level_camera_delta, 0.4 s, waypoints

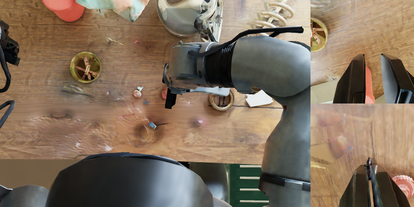R 41 693 76, 0 100 1, -17 1 -99, 2. L -249 563 115, 0 100 -1, -93 0 36, 14. Camera 705, -1 100 4, 100 1 0

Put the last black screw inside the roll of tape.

R503474495498508501498 L500500500500500500501
